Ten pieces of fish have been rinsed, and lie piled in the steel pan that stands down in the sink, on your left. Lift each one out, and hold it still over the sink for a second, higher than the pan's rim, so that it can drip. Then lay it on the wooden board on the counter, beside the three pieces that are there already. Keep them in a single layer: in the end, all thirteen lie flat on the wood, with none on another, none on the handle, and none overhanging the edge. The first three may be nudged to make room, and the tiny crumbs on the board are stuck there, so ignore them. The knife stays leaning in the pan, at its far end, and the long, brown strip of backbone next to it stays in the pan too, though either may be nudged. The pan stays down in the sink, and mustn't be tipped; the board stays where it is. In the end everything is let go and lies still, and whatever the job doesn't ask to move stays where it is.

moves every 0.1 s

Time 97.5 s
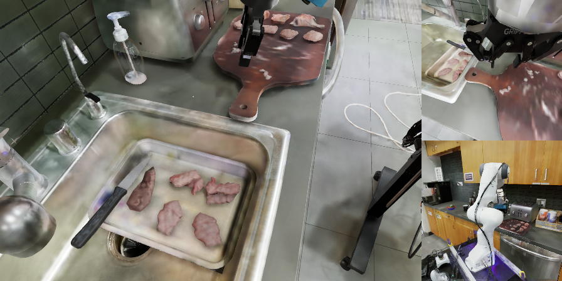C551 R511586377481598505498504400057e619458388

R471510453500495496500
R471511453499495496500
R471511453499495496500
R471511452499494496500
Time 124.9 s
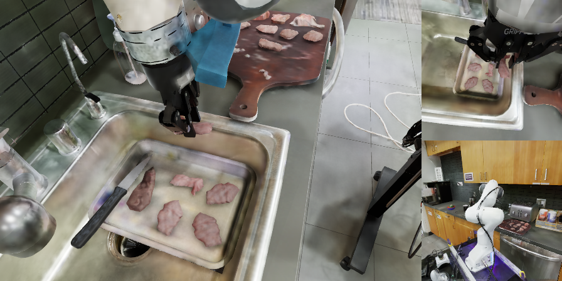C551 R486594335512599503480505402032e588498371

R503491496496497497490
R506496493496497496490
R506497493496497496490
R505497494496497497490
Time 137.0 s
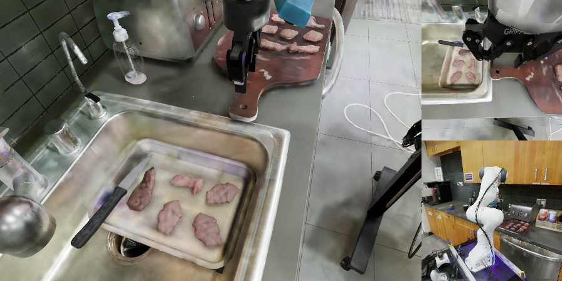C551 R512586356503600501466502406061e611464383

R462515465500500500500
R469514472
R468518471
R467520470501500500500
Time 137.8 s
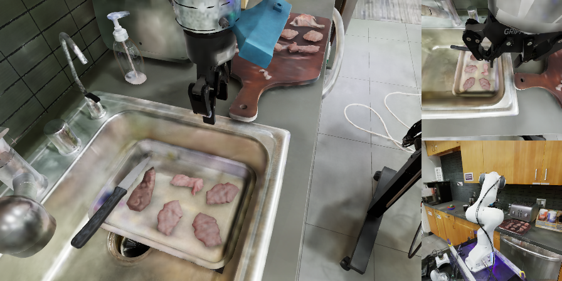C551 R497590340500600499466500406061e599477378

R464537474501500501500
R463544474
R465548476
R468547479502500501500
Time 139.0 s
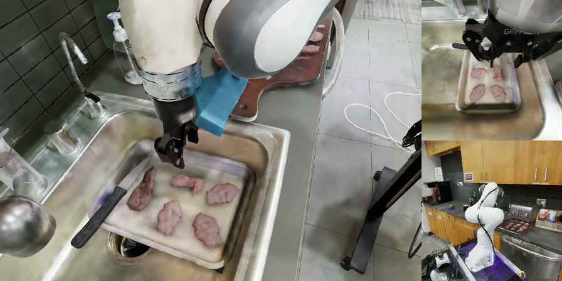C551 R482608329498600498464497407061e588500370

R493523495
R493523495
R494522495
R496520496
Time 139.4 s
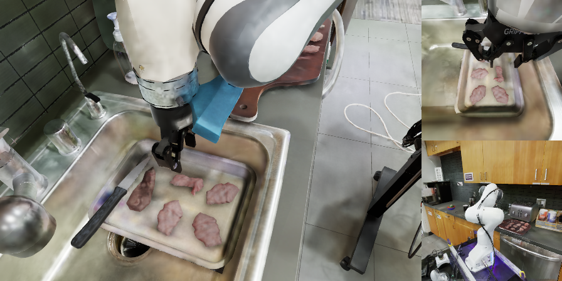C551 R480610328497600498464497407061e587503369

R497517496
R498515497
R499514497
R500514497
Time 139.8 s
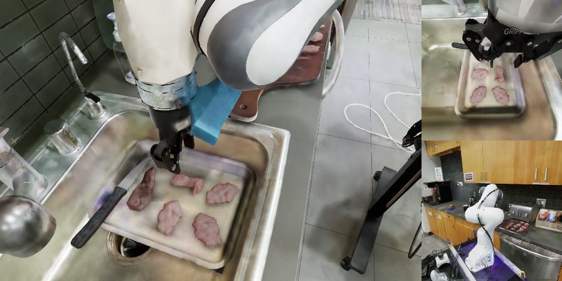C551 R479611328497600498464498407061e586504369

R500514497
R500513497
R499510498
R499505499
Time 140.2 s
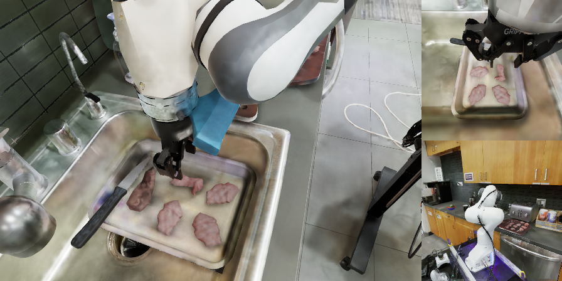C551 R480615327498600501465500406061e586507367

hold
R499497502
R500497502
R501498501
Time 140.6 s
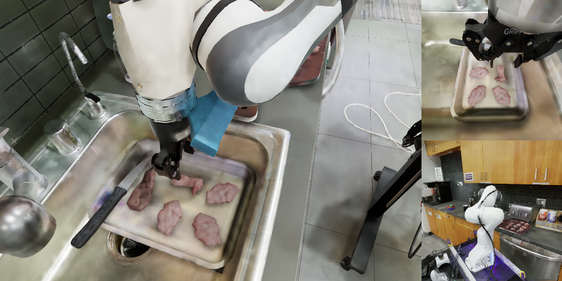C551 R479615327497600501465500406061e586508367

R502499501
R502500501
R502499501
R502499501
R502499500
R502499500
R502514500
R502529500499500500500
R501532500
R498541499
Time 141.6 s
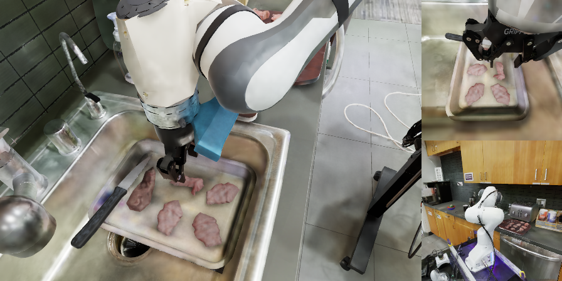C551 R481620328499600501465501406061e585510367

R494546498499500503500
R491544498499500503500
R488541497499500504500
R487530497499500504500
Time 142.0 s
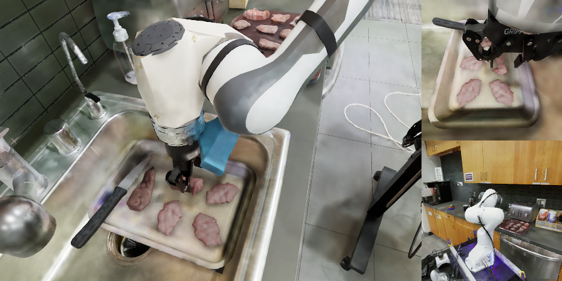C551 R482632328500600501464501407061e584517367

R486521496499499504500
R487512496500499504500
R488506496500499504500
R489504495500499504500
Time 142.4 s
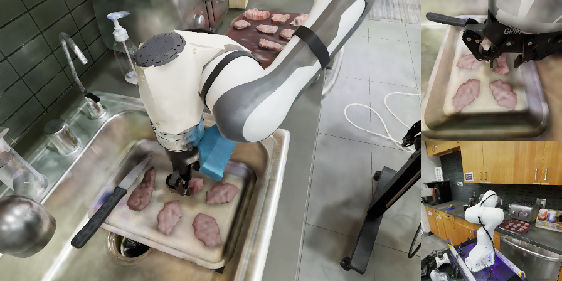C551 R481635329500600500464500407061e584521366

R490503495500498503500
R491503495500498503500
R492504495500498503500
R493504496500498503460
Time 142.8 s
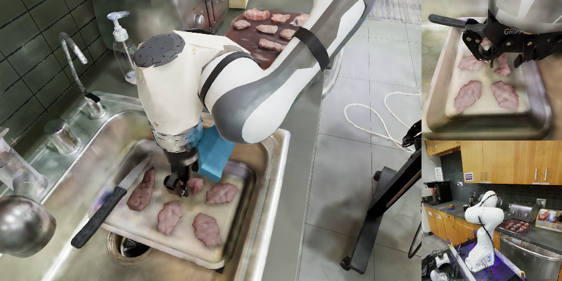C551 R480635328498600500464500407060e584522366

R495504498500499502460
R496502500500499501460
R498501501500499500460
R499500500500500500460
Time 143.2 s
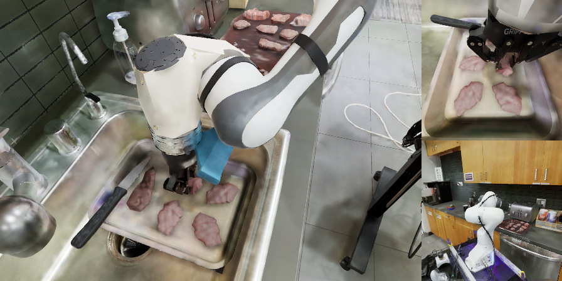C551 R479636327497600500465499406033e584523365

R501501500500500500467
R502500500500500500467
R502500500500500500467
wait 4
R502489500
R502477500
R503457501
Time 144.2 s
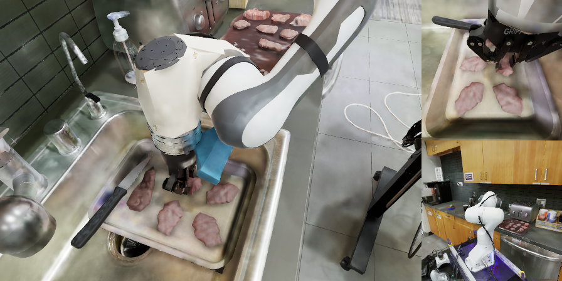C551 R478635327496600500466499406033e584522365

R505439503
R511424507
R518418511500501497490
R528418517500502495490
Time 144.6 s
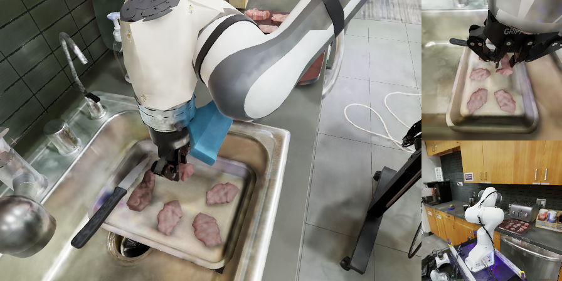C551 R476617327492600500467498406033e586509367

R535420520500502495490
R539427519499502494490
R541433517499502494490
R536453511498501494490
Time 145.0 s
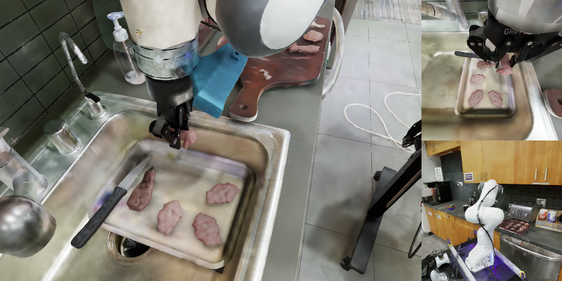C551 R480598333493600502466499406033e590493370

R530471505498501495490
R525486501498501495490
R520493499498501496490
R515494498497501496490
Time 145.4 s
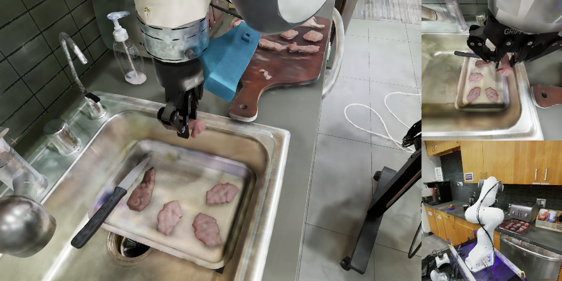C551 R484594334494600503466500406033e593487372

R512492497497501497490
R509491498498501498490
R506492499
R505495500
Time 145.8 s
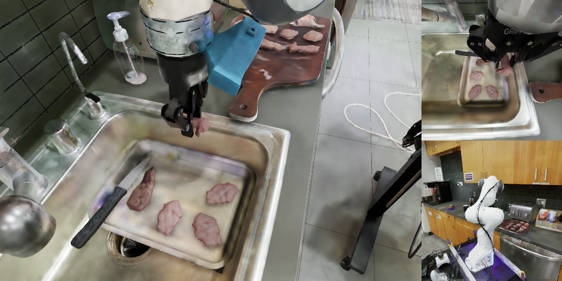C551 R486592334496600500465499406033e594485373

R503498500
hold
R499502500
R498502500
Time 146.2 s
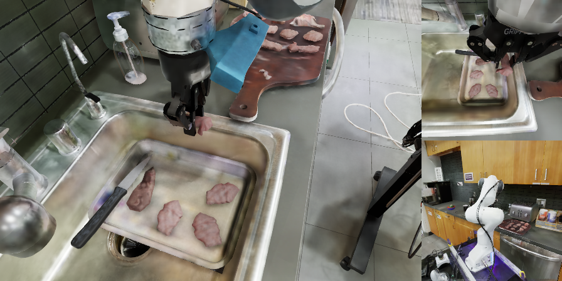C551 R487592334497600501465499406033e595484373

R498501500
R497501500
R497501500
R497501500
R497501500
R497501500
R498501500
R498501499
R498501499
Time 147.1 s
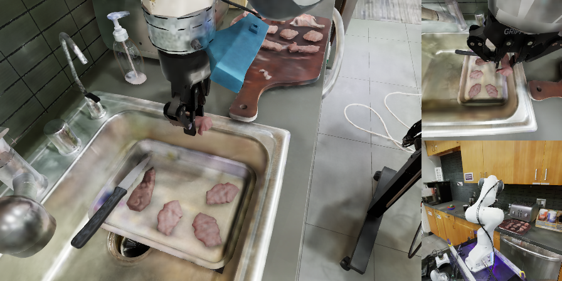C551 R487592334497600501465499406033e595484373

R498501499
R498501499
R498502499
R498501500
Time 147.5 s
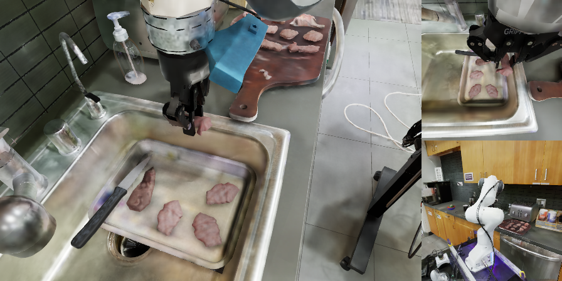C551 R487592334497600500465499406033e594484373

R499501500
hold
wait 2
R505498514
R511497528
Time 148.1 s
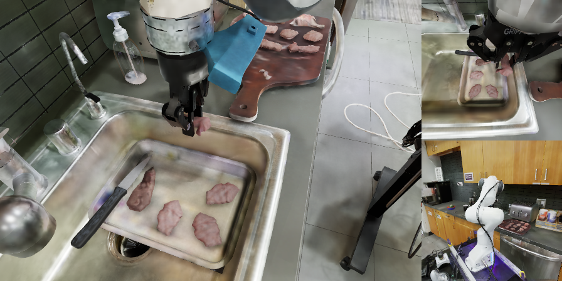C551 R487592334497600500465499406033e594485373

R513497534500499499490
R518495543
R522492546
R526490547499498501490
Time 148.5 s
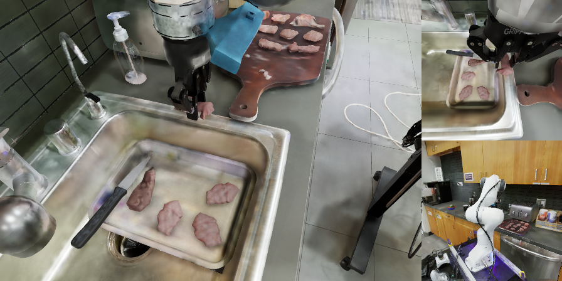C551 R488593346499600501466501406033e595482378

R528490548
R530490548
R531490547
R531490547499499501490
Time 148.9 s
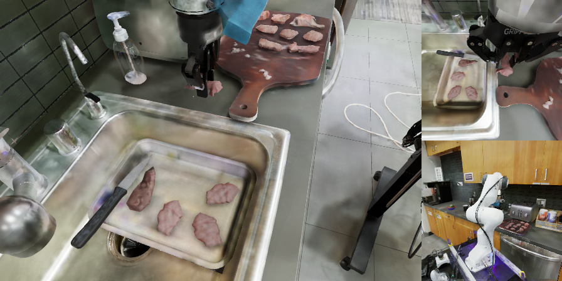C551 R493592361499600501467501406033e599476384

R531490546
R530490546499498502490
R530490546
R530491547
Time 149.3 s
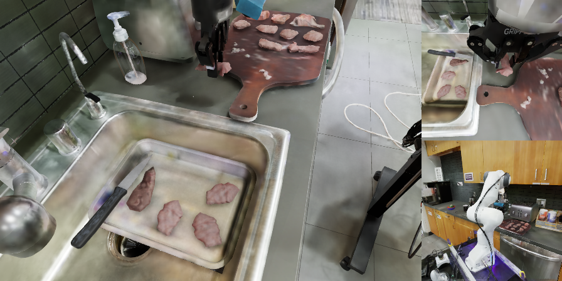C551 R498590375499600501468501405033e604471389

R530491547499499502490
R529491547
R529491546499499502490
R528491546
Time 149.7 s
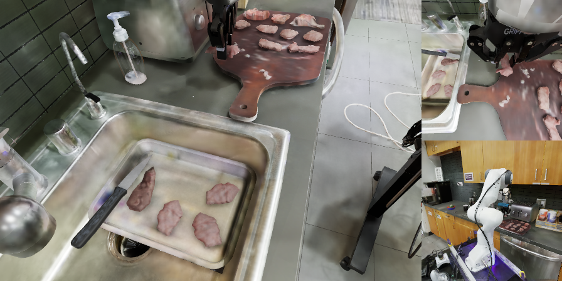C551 R503589389500600500469500405033e608467394

R528491545500499502490
R528491545
R527491545500499502490
R527492545
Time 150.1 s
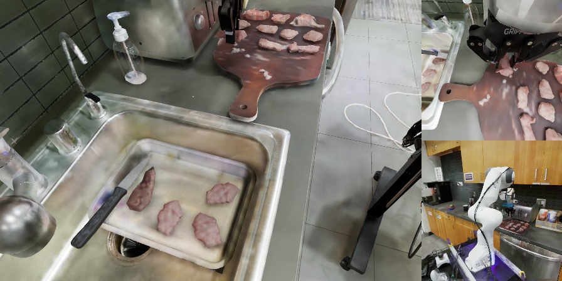C551 R508588403500600501470501405033e612464397

R527493545499498502490
R527494544
R525503540
R522510534
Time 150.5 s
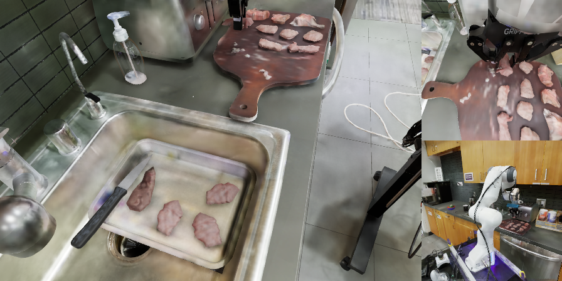C551 R513588417501600500472500404033e615463401

R519515527
R515511516
R510514509
R506515504
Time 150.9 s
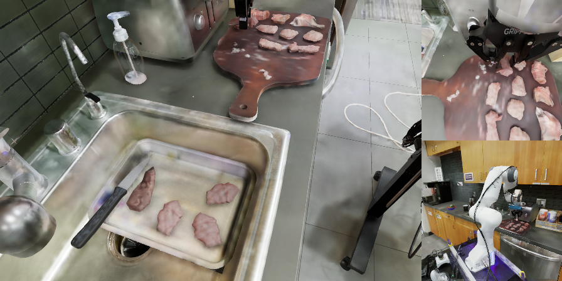C551 R517592423501600500472500404033e615463403

R505517503
R504517503
R504515504
R504513504
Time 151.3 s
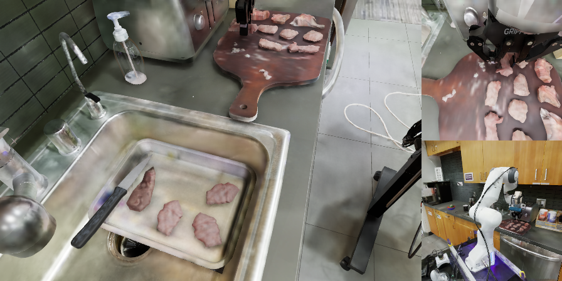C551 R517596423501600499472500404033e613465404

R503511504
R503511503
R503511503
R503508503
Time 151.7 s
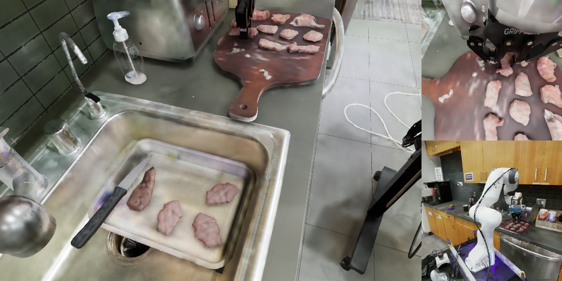C551 R517599423500600499472499404033e612466404

R503505503
R503502504
R503501504
R504501503
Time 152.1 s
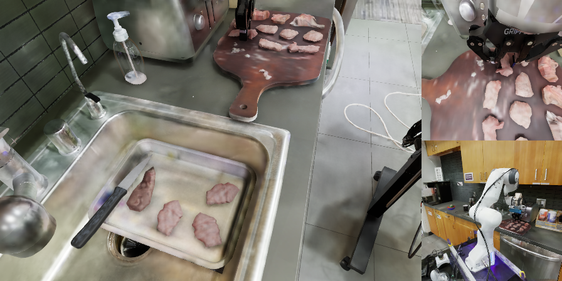C551 R517600424499600499472499404033e612466405

R504500502
R504498500
R503497500
R503497500
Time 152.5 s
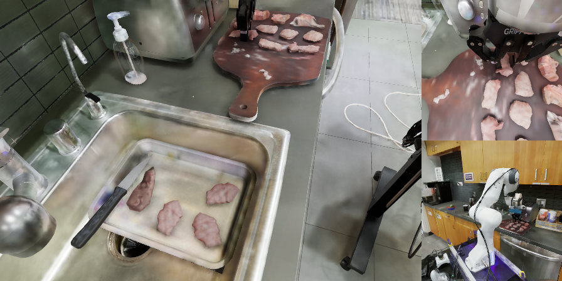C551 R518601424498600499472499404033e612466405

R503497500
R502497500
R501498500
hold
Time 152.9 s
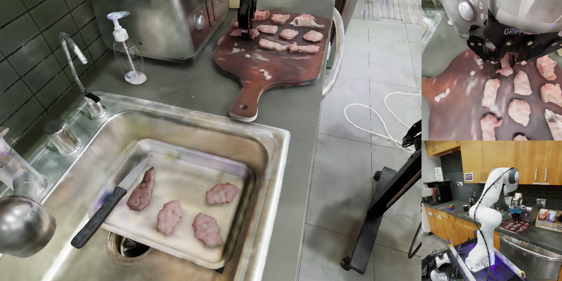C551 R518600424498600500472499404033e613466405

hold
hold
hold
R499500500500499500515
R499500500500499500515
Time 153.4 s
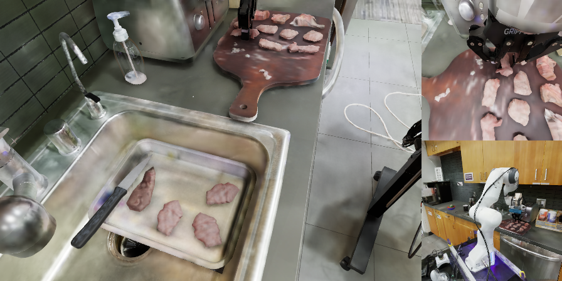C551 R518600424498600500472499404036e613465405

R499500500500499500515
R499500500500500500509
hold
hold
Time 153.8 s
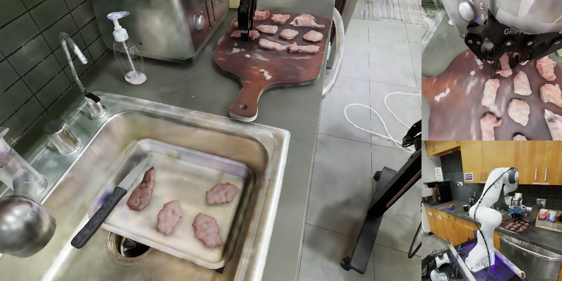C551 R518600424498600500472499404048e613465404

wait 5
R499485499
R499469498
R497457483500496499500
R496451468500492498500
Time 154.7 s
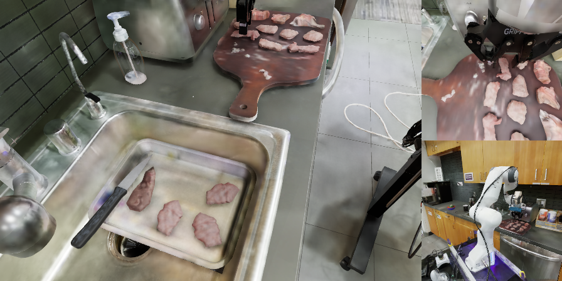C551 R517593423497600500474499403048e615463403

R495464455500491498526
R495480449500490498526
R496495448500491498523
R500504464500494498515
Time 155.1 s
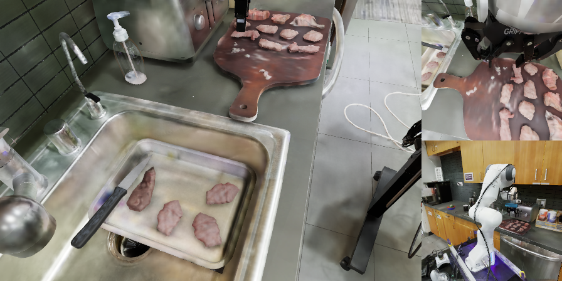C551 R514585408497600499484499401072e618460399

R500506465500494498506
R498507464500495498500
R496507457501494498500
R496507466501496498500
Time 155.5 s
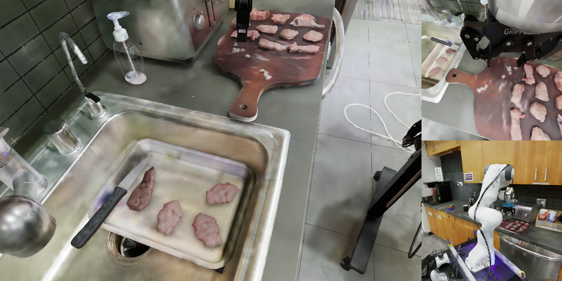C551 R513585398497600499491499400075e617460396

R495508463501496498500
R494509462500495498500
R492509456500494498500
R492508466500496498500
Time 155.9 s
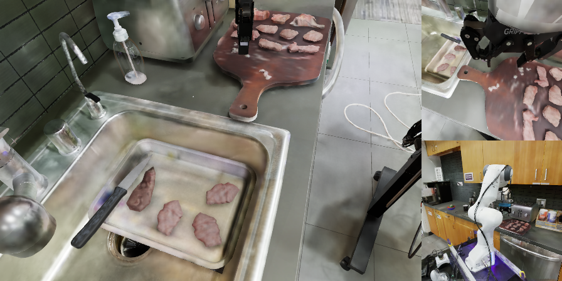C551 R512586386498600499499499400075e616460394

R490508464500496498500
R490508462500496498500
R488509456501495498500
R491509465501497498500
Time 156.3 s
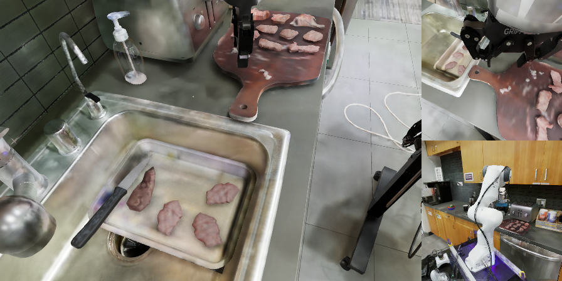C551 R511586376497600499505499400075e614462391

R490509463501497498500
R490509461500496498500
R488509456500495498500
R490509465500496498500
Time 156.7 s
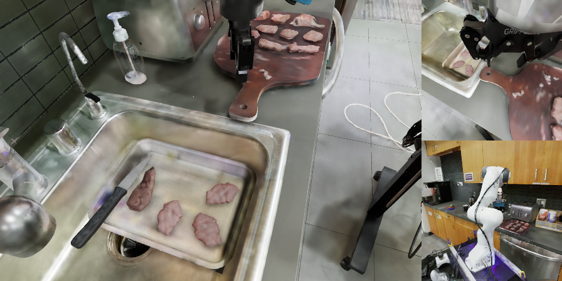C551 R509587365497600499512499401075e612464389

R490509463501496497500
R490510461501496497500
R488510455501495498500
R490510464501497498500
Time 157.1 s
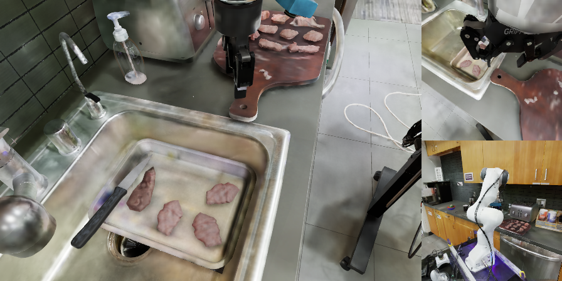C551 R507588354498600499518499402075e609466386

R490513462501496498500
R490515461501496498500
R488517456501495498500
R488524453501494498500
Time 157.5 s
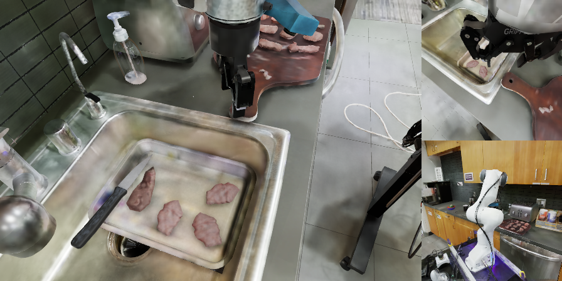C551 R505590343498600499525499403075e605470382

R487530453501494497500
R487535455501494497500
R486541460501494497500
R487544465501494498500
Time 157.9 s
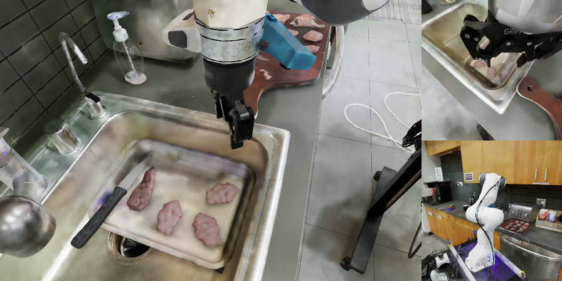C551 R503597331499600498532499405075e599476378

R488543471501494498500
R490533480501496498500
R490529485501497499500
R491526488501497499500
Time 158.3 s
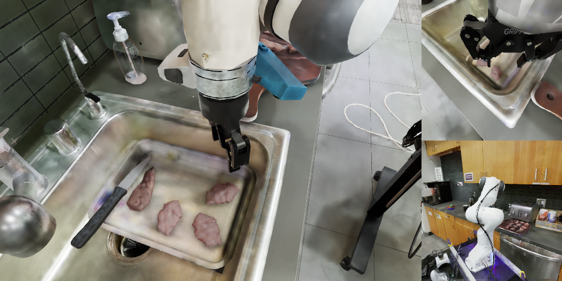C551 R501605325500600498536499407075e595484375

R493525489501496499500
R494524489501496499500
R495522490501496500500
R495520491501497500500
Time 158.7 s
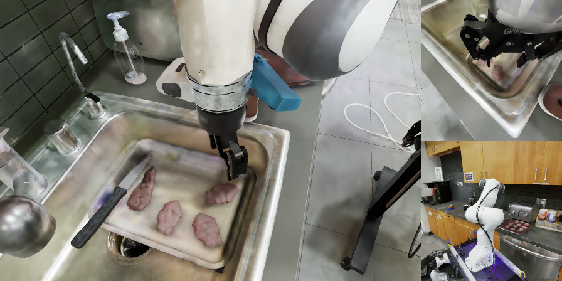C551 R500609323500600498538498408075e593487374

R495519491501497500500
R495519491501497500500
R495519491501497500500
R495519492501497500500
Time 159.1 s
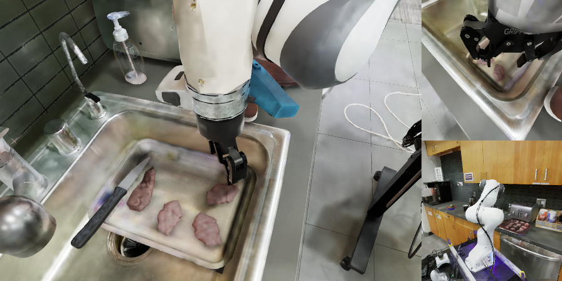C551 R500612322501600498540498408075e592489374

R496516493
R496514495
R496512495
R497510496
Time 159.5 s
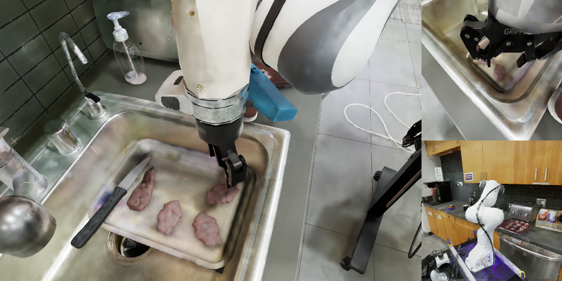C551 R500613322501600498540498408075e591491373

R497510496
R498510496
R498510496
R498507497
